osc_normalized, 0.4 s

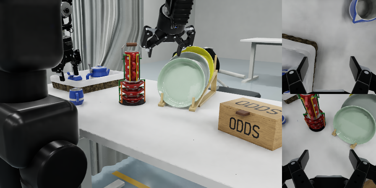R 355 -156 204, 41 50 -76, 77 -63 0, 86. L 320 291 83, 14 -3 -99, -97 -18 -13, 78. Camera -315 -654 304, 73 64 -26, 66 -75 0

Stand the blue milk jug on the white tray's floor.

[0.000, 0.000, 0.000, 0.000, 0.000, 0.000, -1.00, -0.220, -0.420, -0.080, 0.322, 0.106, -0.625, -0.79]
